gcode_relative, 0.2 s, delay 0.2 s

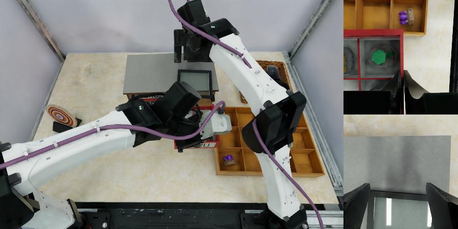R 525 -67 201, 70 2 -71, 2 -100 0, 79. L 209 -74 166, 3 -71 -70, -100 -4 0, 4. Camera -5 -5 709, 50 2 -87, 0 -100 -2

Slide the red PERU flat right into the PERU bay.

T1 G91 G1 X0.3 Y-1.6 Z0.3 A0.2 B-0.1 C-0.5 S79.6
T2 G91 G1 X6.1 Y0.3 Z-1.9 A-0.2 B-0.3 C-0.7 S0.0
